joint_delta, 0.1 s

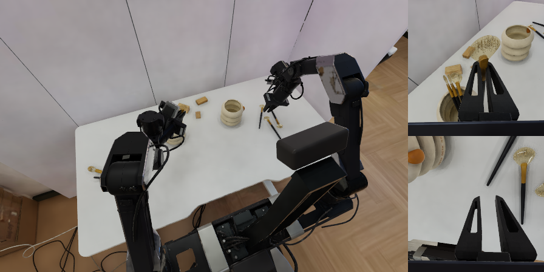R joints -1 132 -91 43 14 15, 411 -301 107, 14 24 -96, -24 -93 -27, 20. L joints -20 121 -46 -63 -29 15, 436 88 228, 64 -74 -21, -77 -62 -16, 8. Camera -44 193 802, 51 -21 -83, -37 -93 0

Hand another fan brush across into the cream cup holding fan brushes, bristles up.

R480473582395440469501 L530493445587527463492
